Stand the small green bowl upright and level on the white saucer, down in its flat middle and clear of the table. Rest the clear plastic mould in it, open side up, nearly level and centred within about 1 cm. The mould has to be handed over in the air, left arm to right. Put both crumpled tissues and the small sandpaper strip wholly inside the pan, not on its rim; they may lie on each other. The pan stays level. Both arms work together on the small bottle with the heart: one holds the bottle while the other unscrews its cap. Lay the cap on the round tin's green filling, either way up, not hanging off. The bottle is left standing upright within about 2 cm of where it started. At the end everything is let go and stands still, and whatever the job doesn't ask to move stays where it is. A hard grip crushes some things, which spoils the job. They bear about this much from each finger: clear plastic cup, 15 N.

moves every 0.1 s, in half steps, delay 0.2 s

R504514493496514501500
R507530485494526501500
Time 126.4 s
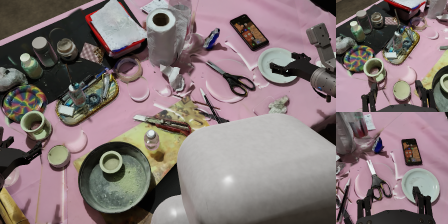C565 R585704388464558573590500544072e603698265 L404708325514558580598501482072e440686208

R501550474489542504500
R505564466485554503500
R498568461484558507500
R500570461484562507500
R500572461484564507500
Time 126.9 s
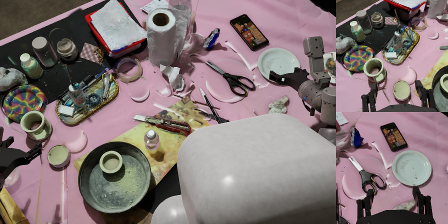C565 R590716382495565576600502505072e586700259 L404708325514558580598501482072e440686208

R507580457481566504500
R511594447477574503500
R511608437473584505500
R516622440470580506500
R519630449470574506500
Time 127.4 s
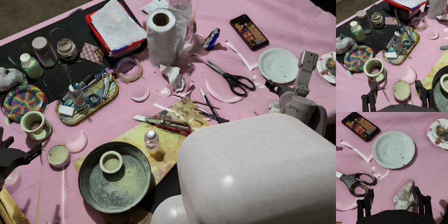C565 R592728377524570567592504462072e573700256 L404708325514558580598501482072e440686208

R516608473479548504500e512506541
R509562508492514500500
R514520513
R503506505e513502507
Re512502500
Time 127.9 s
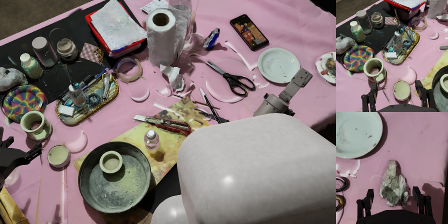C565 R596748372542579546574499433072e575700262 L404708325514558580598501482072e440686208

hold
hold
hold
R512520509
R523540519
R526542522
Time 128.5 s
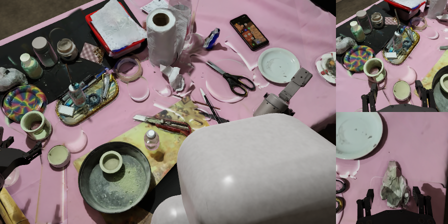C565 R596749373542578546574500433072e577701263 L404708325514558580598501482072e440686208

R520534521e545502521
R512518513e538500514
R509502504
hold
hold
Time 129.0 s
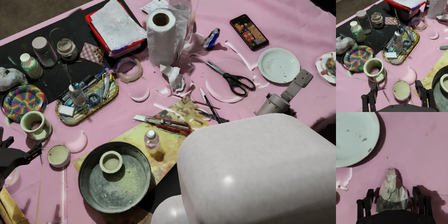C565 R601756377542578546574499433072e583701267 L404708325514558580598501482072e440686208

hold
R500498502500498502460
R500498502500498502460
R502500500500500500460
R500502500500500500460
R498502500500500500469
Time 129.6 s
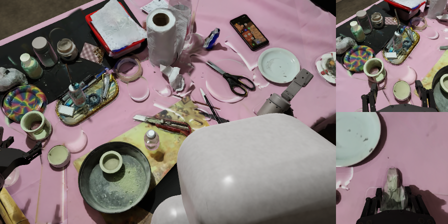C565 R601756377541579546575500433031e583701267 L404708325514558580598501482072e440686208

R498502500500500500480
R498500500500500500480
R500500500500500500480
R493474496
R487446493500496500490
R466414485502486500490
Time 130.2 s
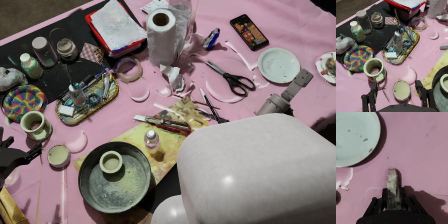C565 R600755376542579545574499433021e583701265 L404708325514558580598501482072e440686208

R452398476502478500490
R419420459502462502490
R397446446502448500490
R383480433500438500490e572486429
R381496433500434500490e593482444
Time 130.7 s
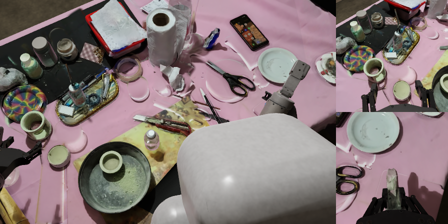C565 R581735367524579557592500461021e588699256 L404708325514558580598501482072e440686208

R382504431498432498490
R382504431500434498490
R382502431500434498490
R382502431500432498490
R381500433500432498490
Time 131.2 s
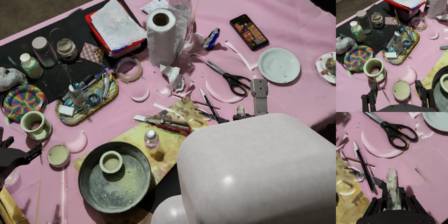C565 R553736352491579561599500513021e605695250 L404708325514558580598501482072e440686208

R383500435500434498490
R380498436502434498490
R382498437502434498490e530488604
R382500437502434498490e513488615
R385500442502434498490
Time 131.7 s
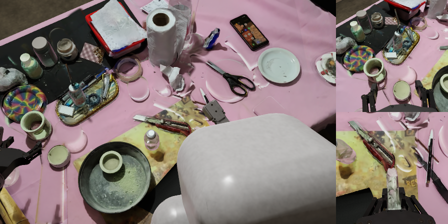C565 R521736334458579545574501567021e616692266 L404708325514558580598501482072e440686208

R383500441502434498490
R383500443504434499490
R381498443504434501490
R381498445504434501490
R382498447504434499490
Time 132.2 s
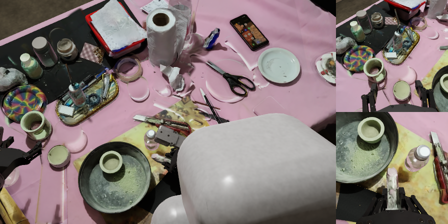C565 R491737316439578513524502597021e608688294 L404708325514558580598501482072e440686208

R383498445504434499490
R393514453506442499490
R402532459506446499490
R445562478502468498490
R480580500502490498490
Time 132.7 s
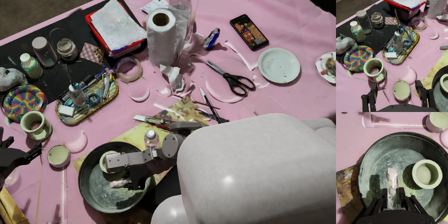C565 R463740300441578479468501595021e585679316 L404708325514558580598501482072e440686208

R504576503
R501554494
R500526498500500500518
R502510498500500500518
R500500500500500500515
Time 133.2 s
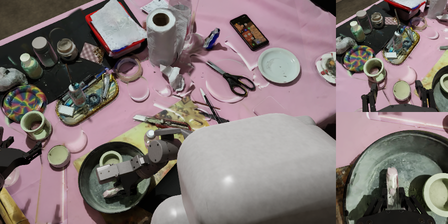C565 R460754300442578478464500593023e576679317 L404708325514558580598501482072e440686208

hold
hold
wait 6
R500472502
R500442502
R484436519504524501493
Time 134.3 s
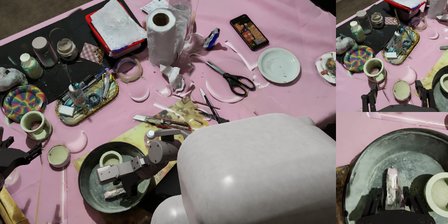C565 R461751300443579478464500593038e576681315 L404708325514558580598501482072e440686208

R472450535508546500492
R469478532506558499494
R463496531504564501500
R469508522500556500500
R474510517500548500500
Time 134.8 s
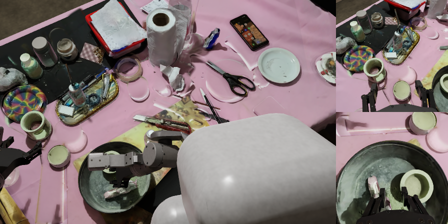C565 R455743311441580509504492600030e574686306 L404708325514558580598501482072e440686208

R482508517502536498500
R487508505498526500500
R493506505498514500500e484502487
R498504500e497498505
R499498504
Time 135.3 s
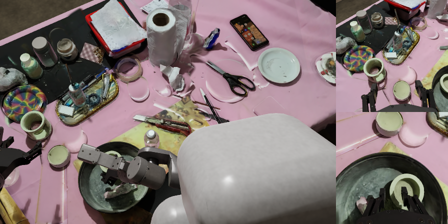C565 R451745314446581525532492594030e566695290 L404708325514558580598501482072e440686208

hold
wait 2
R497520504
R497540505
R501546504
R502538500
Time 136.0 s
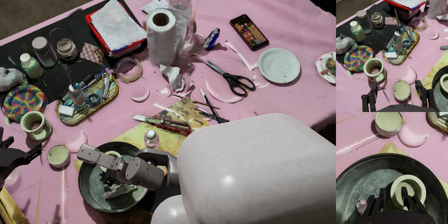C565 R450749315446580526533491594030e565694291 L404708325514558580598501482072e440686208

R502522500e501494515
R502508500e501494515
R501500504
hold
hold
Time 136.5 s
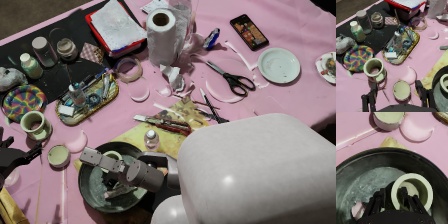C565 R450753316446580526532491594030e565693292 L404708325514558580598501482072e440686208

hold
R500502500500500500470
R500502500500500500470
R500500500500500500482
R500500500500500500488
R500500500500500500488
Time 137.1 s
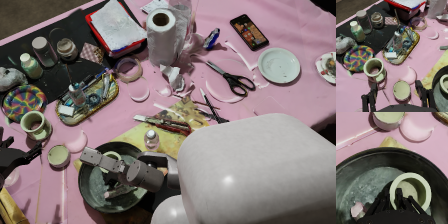C565 R450754316447580526532491594013e565693293 L404708325514558580598501482072e440686208

R500500500500500500488
R502472502
R505444503
R510400510
R519378516502504502490
R543380538501512504490
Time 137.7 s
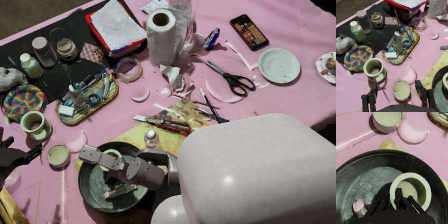C565 R453744316448581526532491594013e568693294 L404708325514558580598501482072e440686208

R566394548499516504490e551474572
R596430581504520501490e574478566
R608452590506522501490e586488536 Le493490493
R616480591504524501490 Le493490493
R612490582502524502490
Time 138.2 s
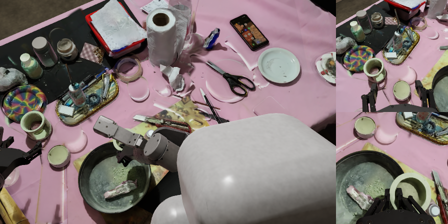C565 R471724330451581533545491589013e579691301 L404707325514557581598501483072e440685208

R616496581500524500490
R616496581500524500490e592476511
R616496583502526500490e595466516
R617494585502526500490
R614496583502524500490
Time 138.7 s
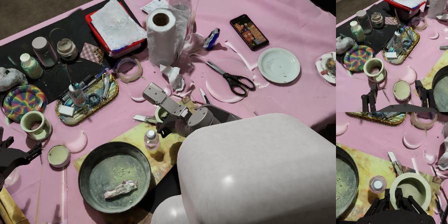C565 R500723350459581543563491577013e602687303 L404708325514558580598501482072e440685207

R616496583502524500490
R618498582500524500490e577450504
R618496582500526500490e573446505
R619494588502526498490
R615496585502524498490
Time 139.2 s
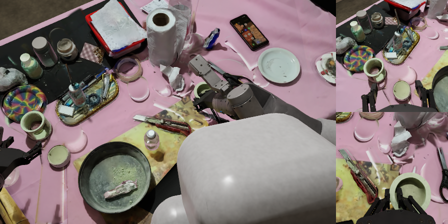C565 R529723370469581550578492562013e620677303 L404708325514558580598501482072e439684207

R618498584502524500490
R619496584502526500490
R621498584500526498490 L486520491498496508460
R618498584500526500490 L473540482495494515460
R618510584502524500490 L458570467489490524460
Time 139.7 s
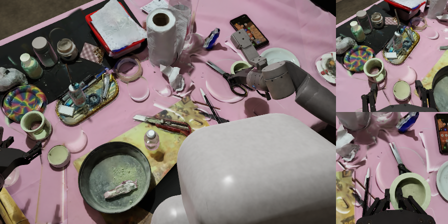C565 R558723390481581556589491544013e631668302 L402708324511558581598504483061e441684206

R616524583502522498490 L445588460488488530478
R609546576500520498490 L444600454487486532489
R600560570500518500490 L444602454487486532500
R579568553498514500490 L464596466492490521500
R564566544500510500490 L480590478494494511500
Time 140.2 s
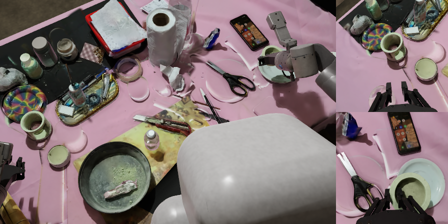C565 R585732410491580559596491527013e632665303 L388729315485565574595531492019e446684202

R541550531500506502490 L492572488497496505500
R532538521 L498552498
R512516513 L500526502
R503504505 L500508500
R497498504
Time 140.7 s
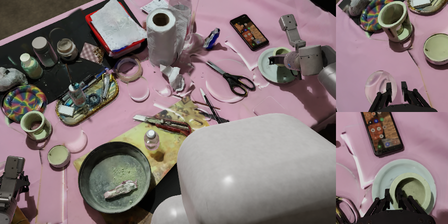C565 R596744417494581559597491522013e628667306 L385745312479566572593536494019e449686202

R498498502
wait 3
R500522500
R504544501
R505552497
R505544497
R501524496500502498518
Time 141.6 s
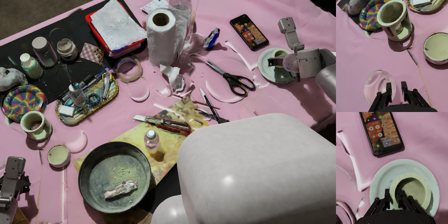C565 R596749417494580559597492522012e627668307 L385745312479566572593536494019e449686203

R501510496500502498518
R500504498500500500516
hold
hold
hold
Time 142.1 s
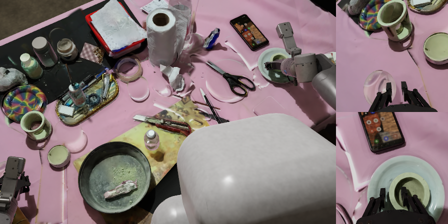C565 R596752417494580560597491521030e626669307 L385745312479566572593536494019e449687204

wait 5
R498476498 L491516506
R499454496 L481532512
R503436486 L481540510
R503434474 L485536505
R504450472 L487534501
R501464474 L488532500
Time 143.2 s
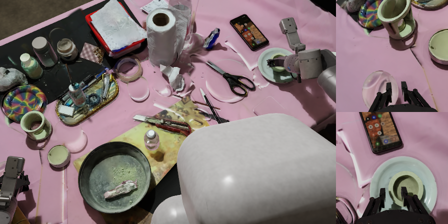C565 R596742414495580559597491521030e630666305 L382751314479566573593536494019e448688206

R501482484 L492520500
R501492494 L496508499
hold
hold
hold
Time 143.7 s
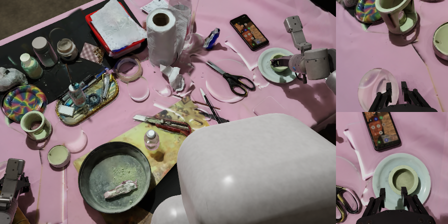C565 R597738411494580560597491522030e634664302 L381755314479566572593536494019e447689208

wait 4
L500500500500500500486
L500500500500500500486
L500500500500500500492
hold
hold
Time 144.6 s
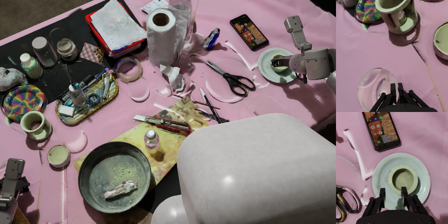C565 R597737411494580560597491522030e635664301 L381755314479566572593536494004e446689208

hold
R494480499498500500489 L502470500500500500506
R491458496498498502489 L502440500
R474436497501492504493 L517398508500506500500
R465430491501488504500 L532378511500510500500
R444432482499480506500 L570392527502518502500
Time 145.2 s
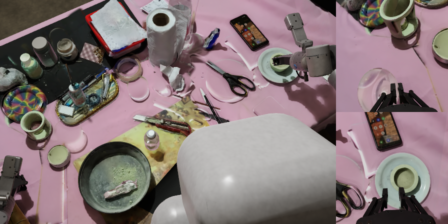C565 R595731409492581558597492524020e636662301 L382745314481567572594535493004e446687206

R433436478496476507500 L605422536502526502500
R418454473496470511500 L632460542500534500500
R406468468495464513500 L638484543500536500500
R403482464493462513500 L640496543500536500500
R403486464493460513500 L642496544500536500500
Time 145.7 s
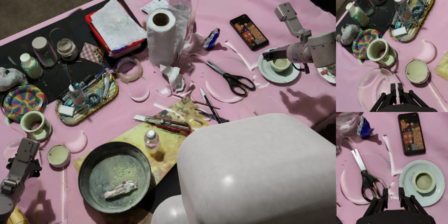C565 R576719402472582550589502546020e637657303 L408728323497566575589536472004e444683202

R399488463493460515500 L644494546500536500500
R403490464491462514500 L643492548500536498500
R403490466493462513500 L643490548500536498500
R403488468493462513500 L641490548500534500500
R399488465493460515500 L641490548502536500500
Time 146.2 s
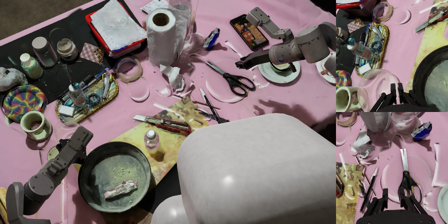C565 R549716391446579527563517576020e632655310 L446727335522567571575535444004e439685209

R401488465493460515500 L641490548502536498500
R405490466493462513500 L639490547500536498500
R405490466493462513500 L641490548500536500500
R412490470494466511500 L639490549502534500500
R422492474496470509500 L639490547502534498500
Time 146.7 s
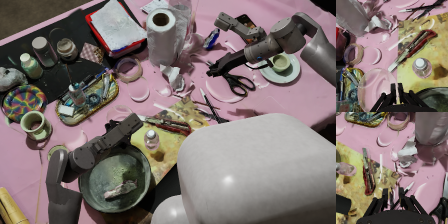C565 R526713382432573502533528590020e623655319 L478726345541567562556535425004e435690226

R433494478496474509500 L622490542502530498500
R443496480496476507500e446510524 L604490538502526498500
R458496485497482505500e456508517 L576492528500520500500
R462494488496486507500 L557492522500514500500
R480498496497492504500 L528494512500506500500
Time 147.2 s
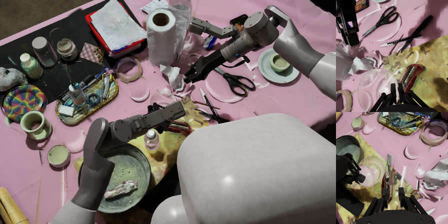C565 R510712376428567483510534594020e610655326 L506725354555566550536535414004e438695246

R494500499 L511496504
hold
hold
hold
hold
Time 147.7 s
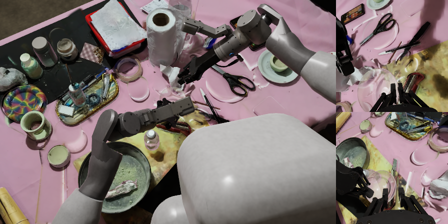C565 R508711375427566480506535593020e606656328 L509724356557566549534535413004e440695251

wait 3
R484506501502500498500
R467512501
R467530493
R479548494
R492552488
R495542485
R497536487
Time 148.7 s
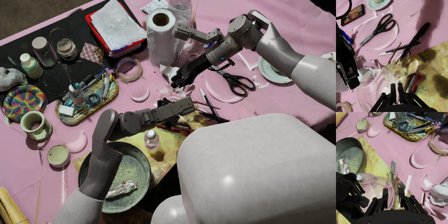C565 R502720374428567481506534594020e602659328 L509724356557566549534535413004e440695251

R497534487
R500520492
R499508496
R498502500502502500486
R498502500502502500486
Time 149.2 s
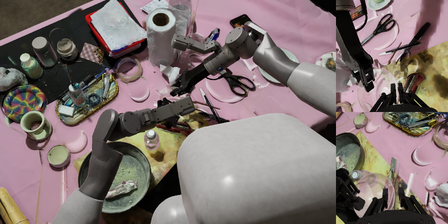C565 R502725372428567481506534594020e602662327 L509724356557566549534535413004e440695251

R498500498500500500492
hold
hold
hold
R500500500500500500506
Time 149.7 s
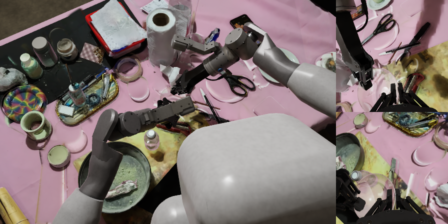C565 R502725372428567481506534594005e602662327 L509724356557566549534535413004e440695251

hold
hold
hold
L500500500500500500515
L500500500500500500515
L500500500500500500511
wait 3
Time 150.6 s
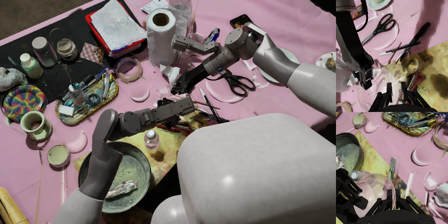C565 R502725372428567481507533594005e602662327 L509724356557566549534535413018e440695251

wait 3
L502474492
L506446483
L505438487
L502446490
R526502514500510500500 L499470496
R552504525500518500500 L498488500
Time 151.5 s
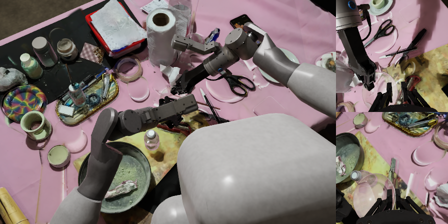C565 R503725372427566482507534594005e606662325 L511714352557566548534535412018e440695251

R590510539500530498500 L503520486496492497527
R609510547500538500500 L512542470491482494527
R624512552498542500500 L525562450486476489517
R626512553498544498500 L532570443484474487500
R626512553500544498500e561514441 L533576439482472486500
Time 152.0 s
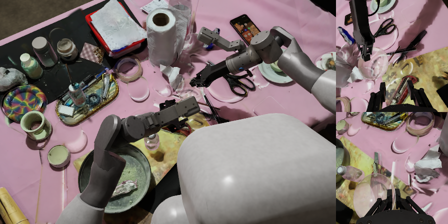C565 R524726383425566501532534589005e617663318 L512719348554566552545530416044e443697245

R628512551500544500500e553514442 L533576437482472488500
R626514551498544500500 L531574437480472488500e558504418
R630516553498542498500 L531574437480472486500
R626518553498542498500 L531574441482474486500
R631522556500544498500 L531572441482474488500
